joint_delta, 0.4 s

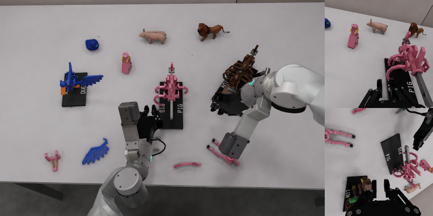R joints 107 51 -119 -102 -6 -21 44, 457 -149 157, 21 34 -92, 29 87 39, 15. L joints -3 15 36 -104 -41 13 42, 503 28 69, 91 -15 -37, -4 -96 28, 15. Camera 156 -5 848, 41 0 -91, -3 -100 -1

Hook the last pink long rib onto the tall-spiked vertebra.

R454500526506263311375499 L522613388328374673510499
